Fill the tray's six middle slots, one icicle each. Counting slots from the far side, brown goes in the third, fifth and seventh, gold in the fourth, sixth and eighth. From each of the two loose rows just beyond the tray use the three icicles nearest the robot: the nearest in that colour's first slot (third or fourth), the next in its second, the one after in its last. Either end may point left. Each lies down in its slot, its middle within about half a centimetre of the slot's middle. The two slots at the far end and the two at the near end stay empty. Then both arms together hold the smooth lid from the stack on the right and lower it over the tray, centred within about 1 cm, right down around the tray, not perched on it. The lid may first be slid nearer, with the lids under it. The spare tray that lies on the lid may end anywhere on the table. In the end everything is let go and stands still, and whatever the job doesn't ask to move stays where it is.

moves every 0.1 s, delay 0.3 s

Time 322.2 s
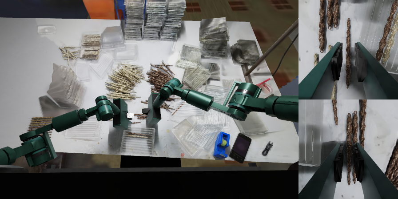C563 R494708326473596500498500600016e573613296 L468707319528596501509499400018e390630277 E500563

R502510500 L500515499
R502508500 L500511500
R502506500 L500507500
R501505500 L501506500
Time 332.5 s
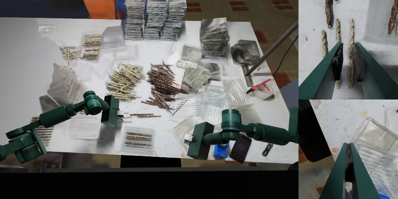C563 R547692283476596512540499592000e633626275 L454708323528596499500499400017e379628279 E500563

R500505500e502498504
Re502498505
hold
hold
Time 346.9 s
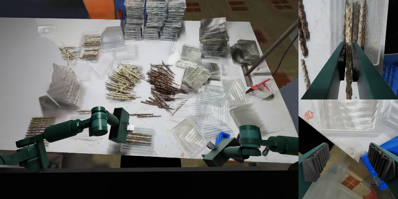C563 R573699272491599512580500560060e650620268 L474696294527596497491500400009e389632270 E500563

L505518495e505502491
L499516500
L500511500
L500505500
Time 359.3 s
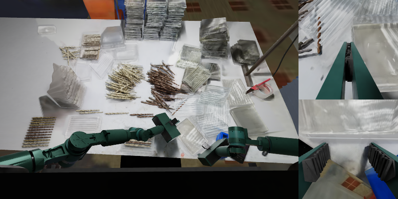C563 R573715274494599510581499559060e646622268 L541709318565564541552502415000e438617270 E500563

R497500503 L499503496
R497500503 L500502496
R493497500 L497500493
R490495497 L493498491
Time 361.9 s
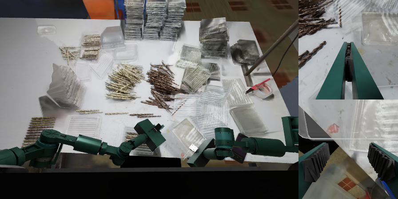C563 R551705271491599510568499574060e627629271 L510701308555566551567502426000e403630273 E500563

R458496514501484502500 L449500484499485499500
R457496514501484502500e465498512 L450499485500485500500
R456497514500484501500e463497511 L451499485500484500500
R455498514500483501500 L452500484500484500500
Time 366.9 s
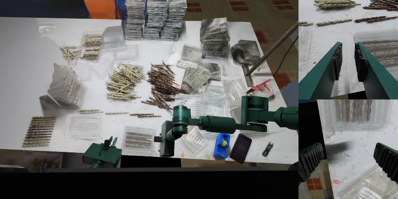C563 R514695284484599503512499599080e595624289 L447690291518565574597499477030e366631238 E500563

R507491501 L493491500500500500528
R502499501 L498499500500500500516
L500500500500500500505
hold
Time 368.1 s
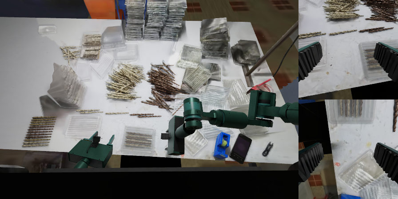C563 R520684285484599504511498599080e599622292 L441680292517565574598499478080e359629235 E500563

hold
hold
hold
hold
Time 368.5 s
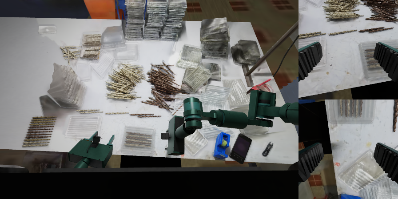C563 R520684285484599504511498599080e599622292 L441680292517565574598499478080e359629235 E500563

done
